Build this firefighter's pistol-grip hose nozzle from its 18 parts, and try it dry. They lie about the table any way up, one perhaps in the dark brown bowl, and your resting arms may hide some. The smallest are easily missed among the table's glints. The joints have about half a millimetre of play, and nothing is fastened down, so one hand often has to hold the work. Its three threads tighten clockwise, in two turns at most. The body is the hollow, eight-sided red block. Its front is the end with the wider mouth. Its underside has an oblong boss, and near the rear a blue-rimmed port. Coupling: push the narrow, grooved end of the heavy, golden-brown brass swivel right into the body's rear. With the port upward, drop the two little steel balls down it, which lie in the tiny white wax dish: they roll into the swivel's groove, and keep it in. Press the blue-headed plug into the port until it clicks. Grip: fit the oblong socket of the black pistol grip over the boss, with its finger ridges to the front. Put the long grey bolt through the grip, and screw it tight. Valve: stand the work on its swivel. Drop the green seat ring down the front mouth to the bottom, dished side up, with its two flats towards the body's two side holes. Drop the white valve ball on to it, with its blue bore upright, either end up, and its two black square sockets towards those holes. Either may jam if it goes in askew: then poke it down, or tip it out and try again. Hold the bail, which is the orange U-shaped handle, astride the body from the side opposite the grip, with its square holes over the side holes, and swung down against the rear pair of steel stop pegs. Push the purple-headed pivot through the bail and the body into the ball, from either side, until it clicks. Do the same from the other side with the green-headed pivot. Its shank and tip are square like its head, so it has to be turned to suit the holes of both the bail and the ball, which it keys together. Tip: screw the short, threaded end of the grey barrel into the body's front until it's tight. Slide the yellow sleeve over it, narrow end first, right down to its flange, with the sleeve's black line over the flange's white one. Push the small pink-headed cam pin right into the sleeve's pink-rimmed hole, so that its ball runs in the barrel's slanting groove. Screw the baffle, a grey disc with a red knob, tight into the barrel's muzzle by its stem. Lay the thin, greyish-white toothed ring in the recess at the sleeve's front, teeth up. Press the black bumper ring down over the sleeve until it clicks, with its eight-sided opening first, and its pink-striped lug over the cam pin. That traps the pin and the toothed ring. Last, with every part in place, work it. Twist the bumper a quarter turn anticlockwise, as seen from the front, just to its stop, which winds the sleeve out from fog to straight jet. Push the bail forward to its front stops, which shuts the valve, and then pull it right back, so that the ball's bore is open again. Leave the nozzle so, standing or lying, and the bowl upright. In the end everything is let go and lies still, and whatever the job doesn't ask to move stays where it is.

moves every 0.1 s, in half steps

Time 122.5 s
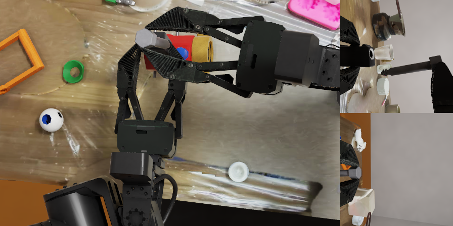C574 R448663294403505525524492597024e556600258 L442697302506510599599513493039e374642217

R477506519496506509490
R480504514497506507490
R484502515497506505490
R488502510497504505490
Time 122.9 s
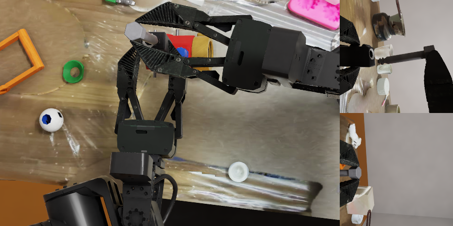C574 R444664296404501528528495596024e552605259 L442697302506510599599513493039e374642217

R488500512497504507490
R488502512497504507490
R488502510497504505490
R493502507
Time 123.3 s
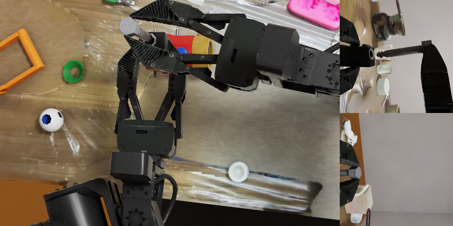C574 R442665298405499530531498595024e550607259 L442697302506510599599513493039e374642217

R497500505
R499498504
R499496504
R499496504
R499496504
R499496504
R501498504
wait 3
R502504502
R502508500501500504490
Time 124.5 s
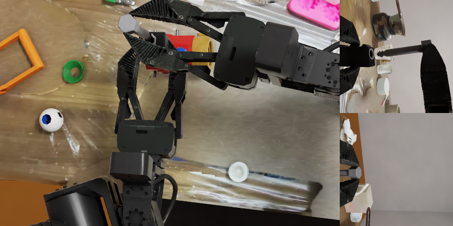C574 R442665299405498531531498595024e549608259 L442697302506510599599513493039e374642217

R501512496
R501516494499500504490
R502512498
R500510498
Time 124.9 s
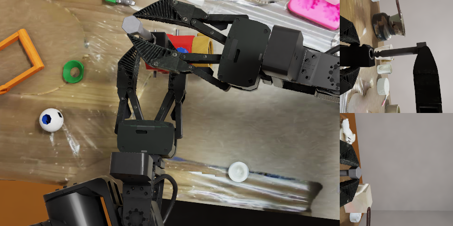C574 R443667299405496531531499595024e547611258 L442697302506510599599513493039e374642217

R499508496
R499506494
R499508494
R497506496
